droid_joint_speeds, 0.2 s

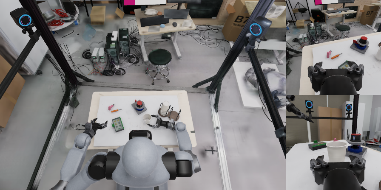R joints -53 69 17 64 16 18 -70, 473 -61 48, 34 93 -14, 94 -34 0, 89. L joints 105 -44 -56 -127 -48 35 3, 413 321 191, 78 -23 -59, -27 -96 2, 90. Camera -157 -11 1459, 54 0 -84, -1 -100 0

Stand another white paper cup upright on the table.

[-0.17, -0.36, -0.01, 0.45, 0.00, -0.13, 0.11, 0.00, 0.00, 0.00, 0.00, 0.00, 0.00, 0.00, 0.00, 0.00]
